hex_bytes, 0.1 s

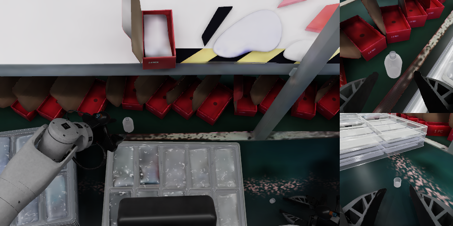R 389 1088 206, -75 50 44, 51 0 86, 43. L -124 1045 440, 52 72 46, 67 0 -74, 63. Camera 1117, 3 90 43, 100 -4 0

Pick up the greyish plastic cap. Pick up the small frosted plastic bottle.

7FB7FF84D8067F57FCA0E7FF80785D8008008003E5
